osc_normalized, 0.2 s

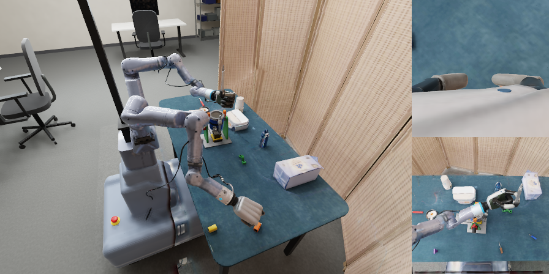R 378 -574 81, 35 40 -84, 74 -68 -2, 31, tips -9 107 111, -24 135 134, -28 82 82, -48 88 81, -64 89 70. L 404 -149 430, -59 -57 57, 72 -69 5, 23, tips -17 108 104, -2 129 134, 8 89 66, 27 85 67, 45 85 61. Camera 66 -923 873, 24 73 -65, 95 -32 -1

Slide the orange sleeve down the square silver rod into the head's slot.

[0.002, -0.094, -0.073, -0.009, 0.018, -0.072, 0.26, 0.000, 0.000, 0.000, 0.000, 0.000, 0.000, 0.000, 0.000, 0.000, 0.000, 0.000, 0.000, 0.000, 0.000, 0.000, 0.000, 0.000, 0.000, -0.003, -0.001, -0.002, 1.00, 0.000, 0.000, 0.000, 0.000, 0.000, 0.000, 0.000, 0.000, 0.000, 0.000, 0.000, 0.000, 0.000, 0.000, 0.000]
